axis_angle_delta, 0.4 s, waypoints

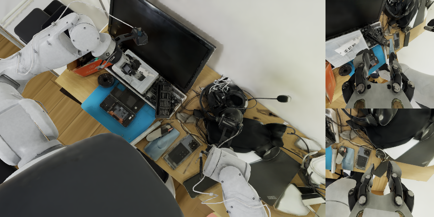R 374 -125 183, 29 6 -96, 41 -91 7, 35. L 336 276 224, 31 -53 -79, -19 -85 50, 52. Camera 203 -11 1010, 14 16 -98, 75 -66 0

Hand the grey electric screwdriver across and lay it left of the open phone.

right position: -6.8 9.5 -1.7; rotation: -0.34 0.92 0.18 24.2; gripper: 3.4
left position: -7.5 -3.9 -5.7; rotation: -0.50 0.86 -0.11 24.3; gripper: 5.0
